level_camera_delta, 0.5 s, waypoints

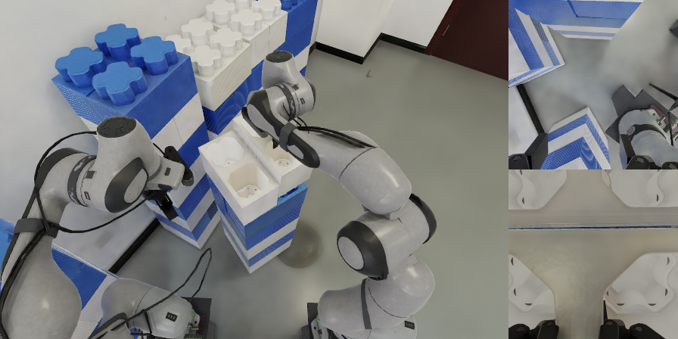R 59 774 630, -1 100 0, -56 -1 83, 28. L -262 725 348, 0 100 0, 59 0 -81, 70. Camera 1752, -1 83 55, 100 1 0

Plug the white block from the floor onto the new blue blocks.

R502526498500500500472 L500500500500500500499
